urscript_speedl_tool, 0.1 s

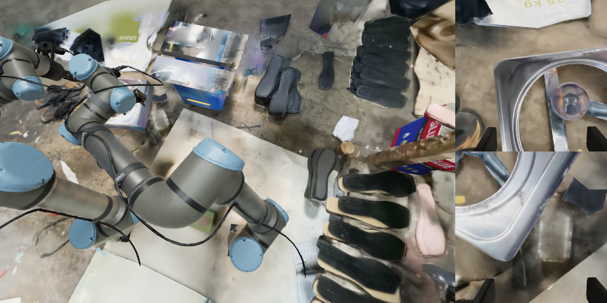R -455 779 384, -3 100 7, 90 0 43, 87. L -720 771 526, 6 96 26, 97 0 -24, 87. Camera 980, -5 97 23, 100 5 0

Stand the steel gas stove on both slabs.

speedl(in_tool([0.006, -0.023, 0.041, 0.02, 0.00, -0.07]), a=5) # right
rq_move(1) # right
speedl(in_tool([-0.018, -0.024, 0.031, 0.02, 0.02, -0.05]), a=5) # left
rq_move(1) # left
